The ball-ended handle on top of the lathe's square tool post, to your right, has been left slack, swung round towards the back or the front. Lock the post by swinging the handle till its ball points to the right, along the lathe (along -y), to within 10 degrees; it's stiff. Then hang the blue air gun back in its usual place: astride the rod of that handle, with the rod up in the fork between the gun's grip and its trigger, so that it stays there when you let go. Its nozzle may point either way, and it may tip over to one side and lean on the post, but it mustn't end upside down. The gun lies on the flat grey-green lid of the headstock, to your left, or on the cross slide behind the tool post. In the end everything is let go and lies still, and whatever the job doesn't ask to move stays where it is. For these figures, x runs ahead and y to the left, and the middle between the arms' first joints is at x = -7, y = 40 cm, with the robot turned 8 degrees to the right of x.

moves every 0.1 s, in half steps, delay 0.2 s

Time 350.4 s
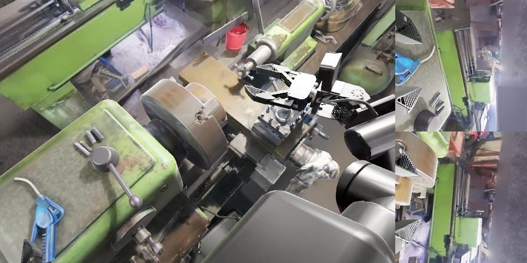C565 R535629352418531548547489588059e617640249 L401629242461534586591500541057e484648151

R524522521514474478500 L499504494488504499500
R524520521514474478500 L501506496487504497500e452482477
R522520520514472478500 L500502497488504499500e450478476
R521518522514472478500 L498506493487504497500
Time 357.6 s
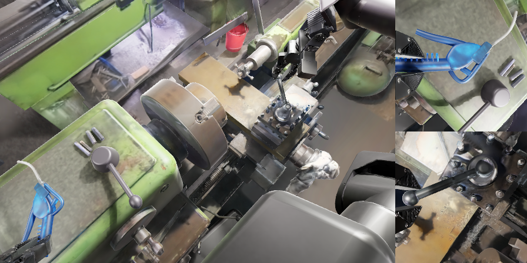C565 R577674389489599508403488519025e609574322 L415638247508590543599487508022e419579147

R582516496499536489490 L555474540501518486490
R577516492499534489490 L553474539500518487490
R575516488499534489490 L555474540501518486490
R572518483497534490490 L555476540501518486490
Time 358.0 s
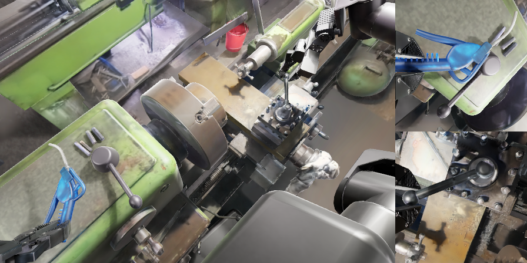C565 R585674389492599510409488541025e617578316 L427633255523588541597477495022e415573155

R569518480496534492490 L555478540500518487490
R566518478495534491490 L555476540500518487490
R562518472495534491490 L556476539500518484490
R561518471495534491490 L554476538500518484490
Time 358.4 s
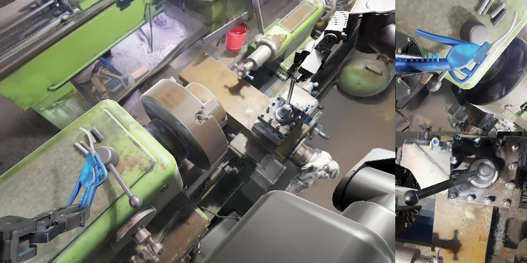C565 R592674388494599512421488560024e626587308 L439628262538585537593466482022e412567165

R548518474493522492490 L532488525501510493490
R545518472493520492490 L527488521501510493490
R549518470493524492490 L533486523500510490490
R545518469493522492490 L530486523501510493490e501478528
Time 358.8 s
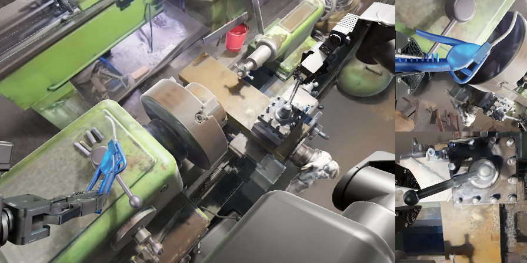C565 R597674386497599512432489573024e630595302 L447625268548581533587459474022e411563173

R543520468493522492490 L525490517499508494490e503478522
R541520466493522492490 L516488515501506496490
R540518465492520494490 L516488515501506496490
R535518469492516494490 L510492510
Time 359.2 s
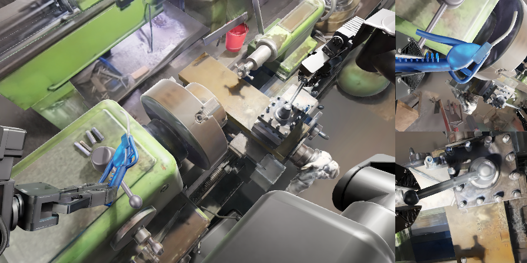C565 R601674383499599513443488581024e632599297 L453623271555578529583454468022e411561178

R533520470492514494490 L509494507
R532520469491514495490 L507494508501502498490
R533518467491516495490 L507494508
R531518466491516493490 L505494507502502497490
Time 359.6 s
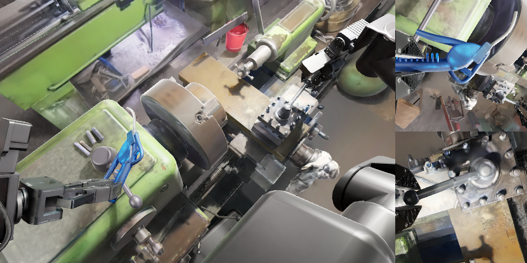C565 R603674382499599514450488586024e634602294 L455622273556578528582453467022e411560180

R531520466491516493490 L505494507
R527520468491512495490 L503496505
R525518471491506495490 L502496504
R523518474491504495490 L500498503
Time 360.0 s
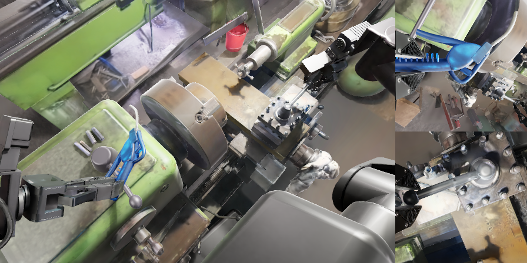C565 R605674380501599514457488590024e634603292 L456621273557577528581452466022e411560181

R523520474491504495490
R523520474491504495490
R523518474491504495490e502494497 L500496503
R521518476491502495490e504494498
R521520476489502494490
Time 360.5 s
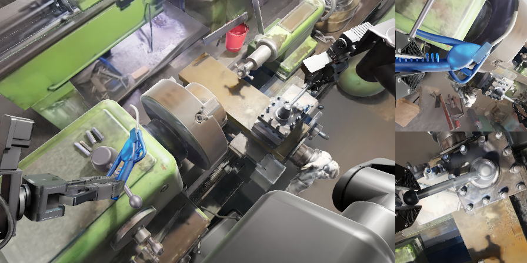C565 R605674380501599514458488590024e634603291 L456621274557577528581452466022e411560181

R521520476489504494490
R521520476491504495490
R520520478491504495490
R520520478491502495490
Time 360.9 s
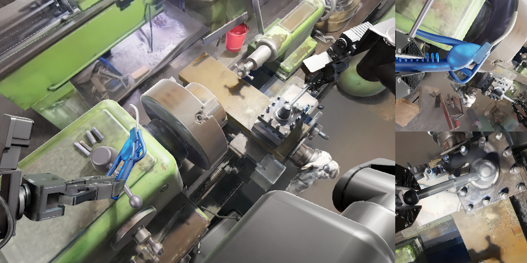C565 R605674380501599513458489590024e635603291 L456621274557577528581452466022e411559182

R510510487497502498534 L512498504500504497490
R500500500500500500534 L524498511499508494490
R500482497500500500529 L539498515499510492490
R498460499502500501512 L546498519499512489490
R495442491500498503500 L548498517499512489490
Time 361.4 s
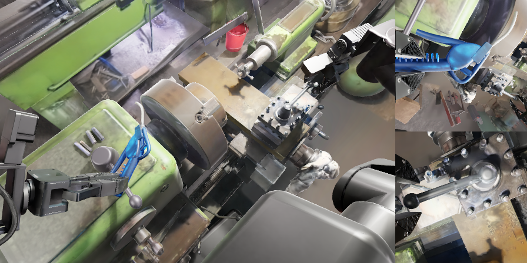C565 R606673379502599512458490590054e635603291 L460620276561575526578450462022e411559185

R492436484499496504500 L543500516500512490490
R490450490 L533500510499510492490
R479458481501494508500e511484486 L525502510499508494490
R467456467499488514500e515484481 L529500512499508494490
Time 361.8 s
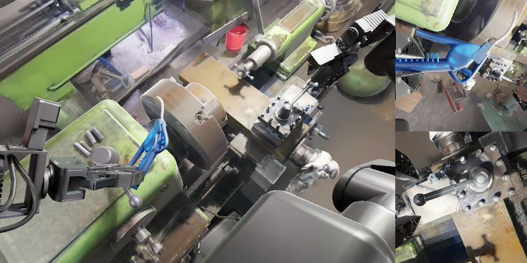C565 R604662377499599513456488589056e636602289 L468619279568570521571444456022e411559192

R468454463499484514500 L533500513499508492490
R481472475499490507500 L522500507499504494490
R477470477498492509500 L519502505499504494490
R465460467497486513500e511486486 L525498510499508494490
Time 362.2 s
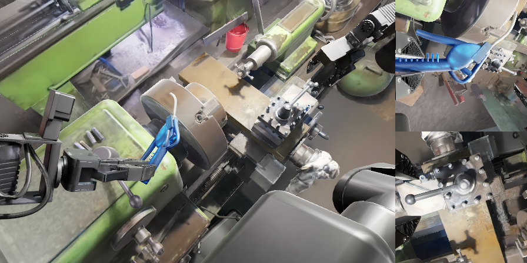C565 R598654371489599512450485585056e638601286 L474619282572567518566442453022e412559197

R459452465500484516500e514480483 L531500512499510494490
R477470474501490508500 L522500507499506494490
R478472473500490510500 L523500506499506494490
R467462464496486515500 L527500511501506493490
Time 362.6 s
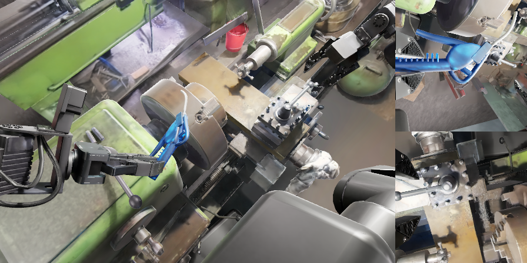C565 R590646365479597510444480580056e639599284 L479618284575564514562439450022e412559201

R460452464498484516500e509480489 L531498512499508492490
R474468477500490510500e511470489 L521502506498506496490
R478472476499490507500 L522500507501506496490
R467462464499486512500 L527498511501508493490
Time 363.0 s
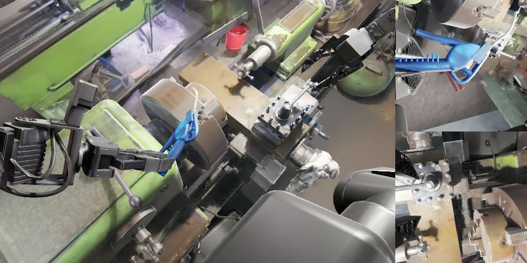C565 R584638359469595506439475575056e640598282 L483618286578561511557437447022e413560205

R461454462500484516500 L531500512499508492490
R474468475501490511500e507478491 L522502507498506496490
R474468475500490510500e508472493 L522500504498506496490
R469464465496486512500 L527498508499508494490
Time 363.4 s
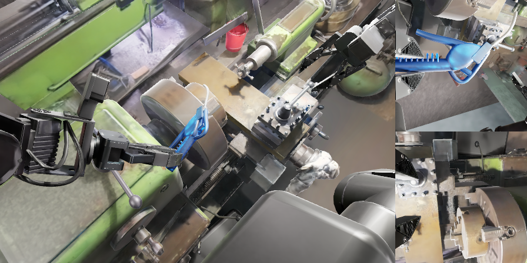C565 R576630352459591502435469569056e641596281 L489617288581558508552435444022e415561210

R461456462499482514500 L531498512499508492490
R476470476500488510500 L522500507499506494490
R474468475500490510500e505478497 L522500507499506494490
R465458467499486514500e505474497 L528498509501508493490
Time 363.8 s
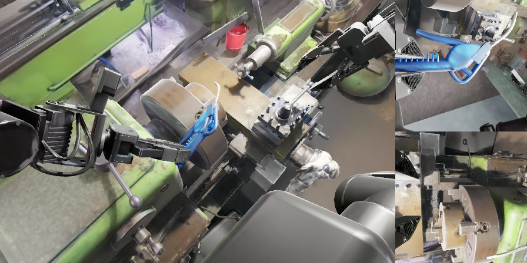C565 R570623346451587496431464563056e642593280 L493617290584555504546433442022e416561215

R463458463499484514500 L533500510501508493490
R474472475498490509500 L522502507499506494490
R473470473500488510500 L522500507499506494490
R463458466499486514500 L527498511499506494490
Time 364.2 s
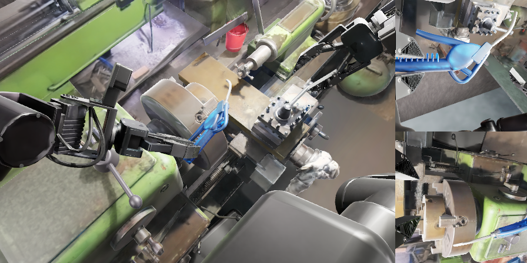C565 R563615339444582491430458558056e642591280 L499616292586551500541431440022e418563220

R460454464499484514500e501482506 L533498510498508493490
R474468475500488510500e503478502 L521500506499506494490
R474474475501488508500 L522500507499506494490
R463464466500486513500 L530498511499508492490
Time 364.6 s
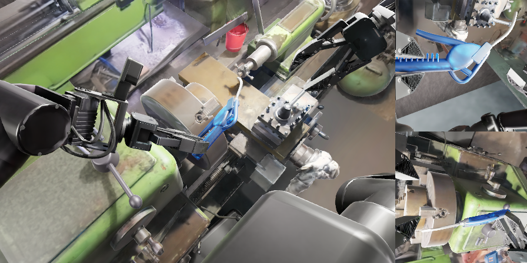C565 R556607333437576484429452551056e642589281 L504615294588547496535430438022e421564225

R460458464499484514500 L536498513499510492490
R456466463499486514500 L530500511499508494490
R448474462499486514500 L528500509499508494490
R444494461500488510500 L516500505501504496490
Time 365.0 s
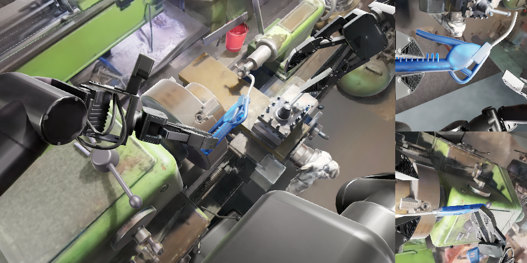C565 R548599326431569477430445545056e642588283 L509615297590543492529428437022e424565230

R441510462499490507500 L506502499
R443528466499494504500
R447540471
R454544474
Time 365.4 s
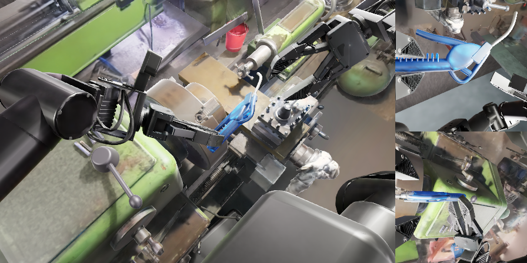C565 R535600319428564473431440540056e641588286 L511615298590542490526428436022e425566232

R463538479
R471532482
R483520489
R486516492
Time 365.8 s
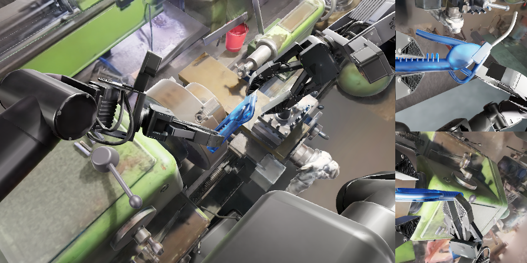C565 R527607315428564473431440540056e640587287 L511615298590542490526428436022e425566232

R485516493
R485516490
R488514493
R489512494
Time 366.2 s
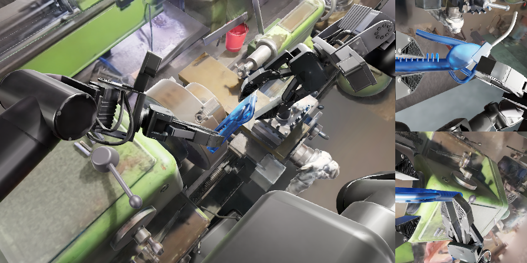C565 R524609314428564473431440540056e640587288 L511615298590542490526428436022e425566232

R491512495
R492512494
R492512494
R494510495
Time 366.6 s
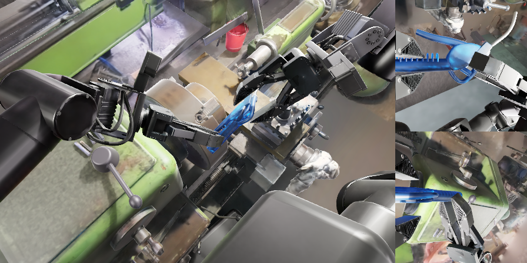C565 R522611313429564473431440540056e639587289 L511615298590542490526428436022e425566232

R497506498498498499460
R498504499498498499460
R500502500500500500460
R500502500500500500471
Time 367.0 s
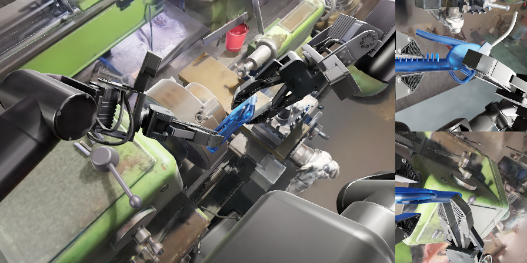C565 R521613313429565472430440540029e639587290 L511615298590542490526428436022e425566232

R500500500500500500477
R500500500500500500477
R500500500500500500477
hold
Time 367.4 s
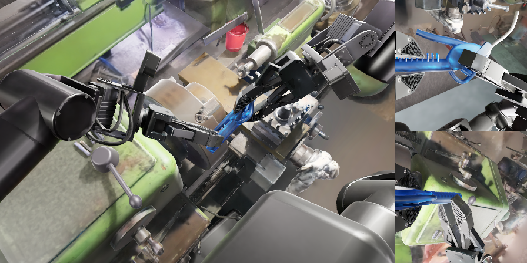C565 R521613312429565472430440540024e639586290 L511615298590542490526428436022e425566232

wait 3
L503500500500502500526
L502500501500502500526
L500500500500500500522
L495502503499498502508
L496502502
hold
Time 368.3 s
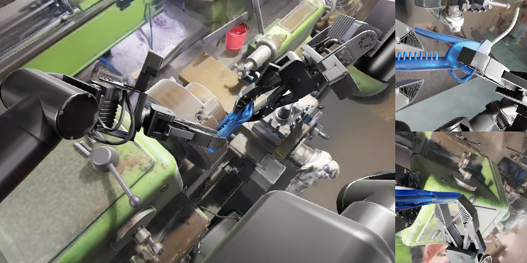C565 R521613312429565472430441540024e639586290 L512614297590541489525428436046e425566232

hold
hold
R511506506498508499490 L486494502
R523510513495518496490 L472488503
R537516521494528495490 L454478507
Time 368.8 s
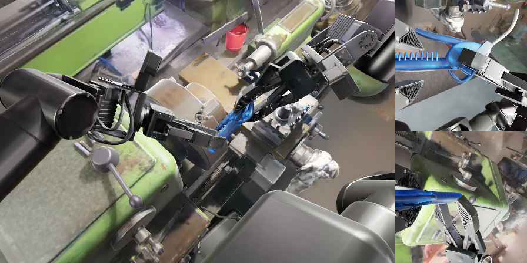C565 R522613313429565473431441541024e640587287 L511614297590541489526427436046e425566232

R546520523492534494490 L440474509
R550522527492536491490 L436472511
R550520527492536491490 L439472510
R550520527492536491490 L464482507
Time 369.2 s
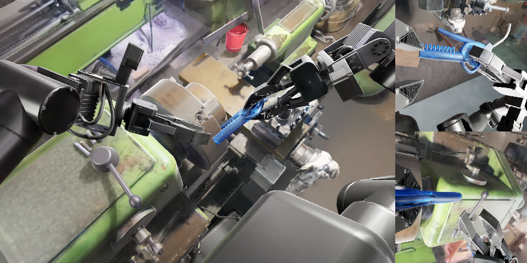C565 R530617318427567486439447559024e643589276 L500610299590541489525427436046e425563230

R549522525492536491490 L486494505
R549520525492536491490
R550520524492536491490
R552520525493538492490
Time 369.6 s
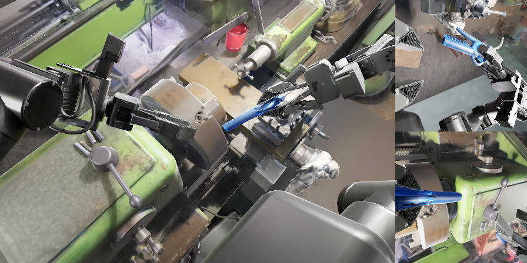C565 R541622324430571500454455577024e646589264 L496608300590542489526428436046e424562230

R552522525493538492490
R550522524492536491490
R549522525491534493490
R549520525492536491490
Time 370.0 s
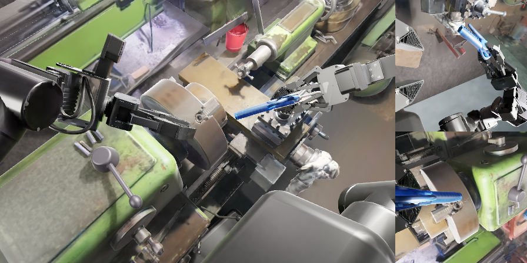C565 R551626329436576514475462589024e646588254 L496607300590542489526428436046e424562230

R550520524492536491490
R550520524492534491490
R552522525492536491490
R549520525492536491490
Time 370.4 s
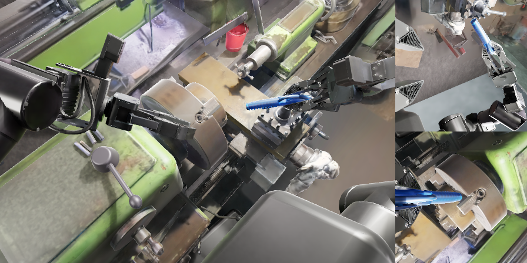C565 R562631335446581525497469595024e646585251 L495607300590542489526428436046e424562229

R547520524492536491490
R547520524492534491490
R547518524492532491490
R547518527495534491490
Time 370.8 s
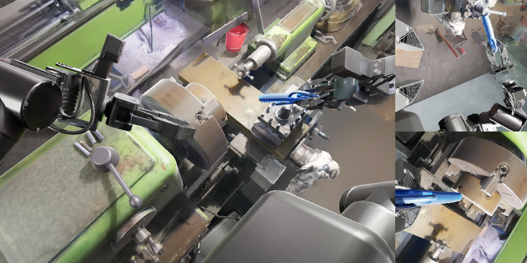C565 R572636339460586532522475594024e646584253 L495607300590542489526428436046e424562229

R548518530495536491490
R546516529493534492490
R547514531493534492490
R545522530492536494490
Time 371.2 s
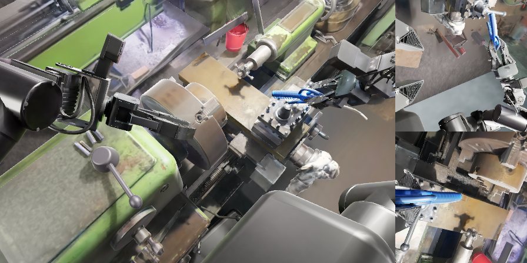C565 R583641345475590535544478587024e646586262 L495607300590542489526428436046e424562229

R542526530492534494490e491506557
R532532525494526495490e494486536
R532534520497520495490
R524536508495516496490
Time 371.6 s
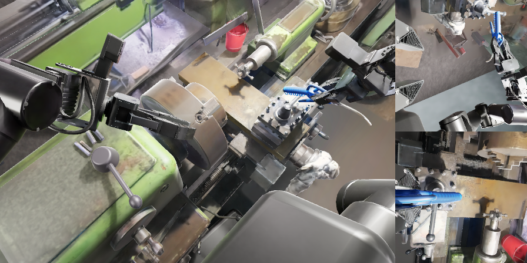C565 R592646350488593535563480575024e645589271 L495607300590542489526428436046e424562229

R509522505497508498490
R505518504e502474497
R502520501500502500490e506466489
R510524497
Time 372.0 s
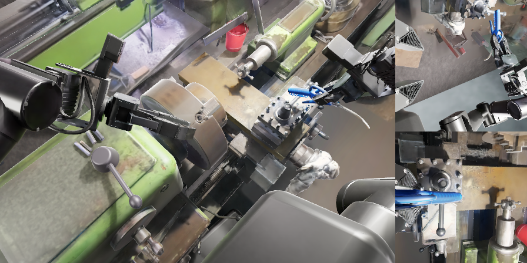C565 R594652352491593535567480572024e644588274 L495607300590542489526428436046e424562229

R508518499
R504516498
R501514498e501466496
R501514498e502458497
